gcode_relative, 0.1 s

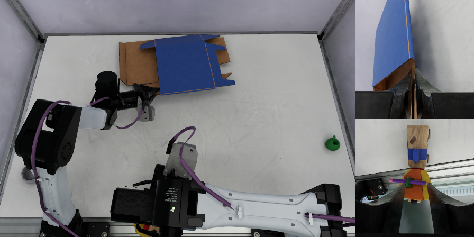R 80 32 203, 47 4 -88, -20 -97 -15, 36. L 454 75 66, 30 -92 -23, -58 1 -81, 3. Camera -25 -3 869, 42 1 -91, 0 -100 -1

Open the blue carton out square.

T2 G91 G1 X3.4 Y0.3 Z2.7 A-0.5 B3.9 C0.0 S0.0
